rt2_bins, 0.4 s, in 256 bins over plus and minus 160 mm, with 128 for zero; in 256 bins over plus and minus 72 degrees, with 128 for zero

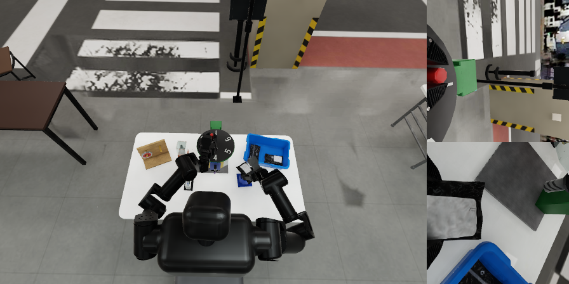R 465 -237 121, 46 34 -82, 58 -81 0, 66. L 596 -4 348, 93 -16 -34, -16 -99 1, 23. Camera -106 -16 1473, 51 0 -86, 2 -100 1

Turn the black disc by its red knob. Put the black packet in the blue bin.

0 163 98 127 129 125 109 105 122 128 131 128 128 128 124
